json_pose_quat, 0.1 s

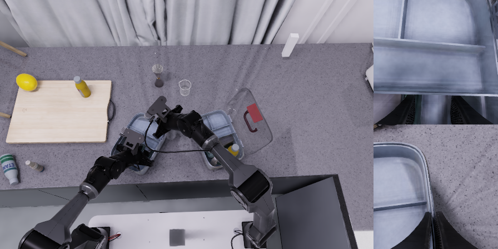R 396 55 92, 36 49 -79, 79 -61 -1, 3. L 294 109 55, 46 -38 -80, -50 -86 12, 33. Camera -1 0 1013, 38 -5 -92, -4 -100 4
{"right": {"position": [0.396, 0.055, 0.092], "rotation": [0.147, -0.851, -0.416, -0.285], "gripper": 0.003}, "left": {"position": [0.294, 0.109, 0.055], "rotation": [0.137, 0.921, -0.228, 0.286], "gripper": 0.033}}

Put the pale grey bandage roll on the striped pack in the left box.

{"right": {"position": [0.395, 0.055, 0.090], "rotation": [0.143, -0.851, -0.423, -0.275], "gripper": 0.000}, "left": {"position": [0.287, 0.111, 0.067], "rotation": [0.130, 0.918, -0.238, 0.291], "gripper": 0.032}}
